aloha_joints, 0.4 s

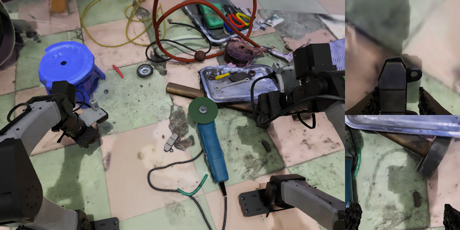R joints -6 62 65 -71 -2 -6, 228 -304 208, 36 1 -93, 0 -100 -1, 79. L joints -2 97 60 -49 5 48, 300 265 52, 7 -9 -99, -77 -64 0, 38. Camera -39 31 772, 46 -8 -88, -17 -98 -1
[-0.039, 1.691, 1.046, -0.847, 0.083, 0.835, 0.41, -0.102, 1.090, 1.128, -1.238, -0.041, -0.100, 0.84]

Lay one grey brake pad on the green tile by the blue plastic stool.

[-0.146, 1.836, 1.301, -0.935, 0.050, 0.416, 0.22, -0.102, 1.090, 1.128, -1.238, -0.041, -0.100, 0.85]
